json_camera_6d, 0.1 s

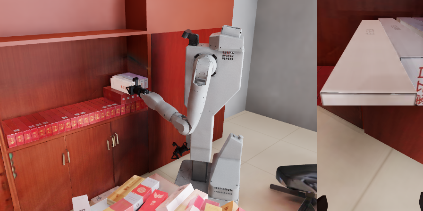R 142 483 2685, -72 56 40, 25 -33 91, 89. L -243 -150 2312, -66 -28 69, 75 -24 62, 43. Base. Camera 1138, 0 -94 -34
{"right": {"position": [0.142, 0.483, 2.685], "rotation": [-0.647, -0.756, -0.096, 0.252, -0.331, 0.910], "gripper": 0.089}, "left": {"position": [-0.243, -0.150, 2.312], "rotation": [0.012, -0.929, -0.370, 0.751, -0.236, 0.617], "gripper": 0.043}, "base": [0.000, 0.000, 0.000]}

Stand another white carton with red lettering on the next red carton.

{"right": {"position": [0.142, 0.483, 2.685], "rotation": [-0.648, -0.756, -0.096, 0.251, -0.331, 0.910], "gripper": 0.089}, "left": {"position": [-0.241, -0.145, 2.315], "rotation": [0.003, -0.930, -0.368, 0.746, -0.243, 0.620], "gripper": 0.039}, "base": [0.000, 0.000, 0.000]}
